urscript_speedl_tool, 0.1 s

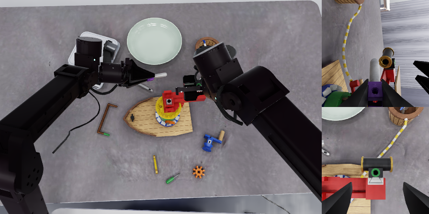R 115 553 246, -7 88 47, 99 3 10, 58. L -31 607 299, 96 27 6, 28 -95 -11, 14. Camera 748, 0 95 32, 100 0 0

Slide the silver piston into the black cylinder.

speedl(in_tool([0.000, 0.000, 0.000, 0.00, 0.00, 0.00]), a=5) # right
rq_move(88) # right
speedl(in_tool([-0.038, 0.008, 0.146, -0.61, -0.44, -0.32]), a=5) # left
rq_move(255) # left
